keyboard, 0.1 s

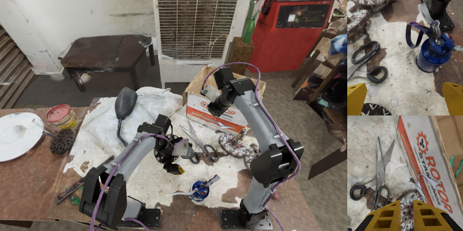R 177 589 504, -11 91 40, 74 -19 64, 10. L 37 678 301, 71 69 -16, -26 4 -97, 88. Camera 840, -1 78 63, 100 1 0

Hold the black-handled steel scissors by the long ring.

R> a3 f15 s6 k2 q1 l1 x1 L> r1 w8 i3 q1 j3 x20
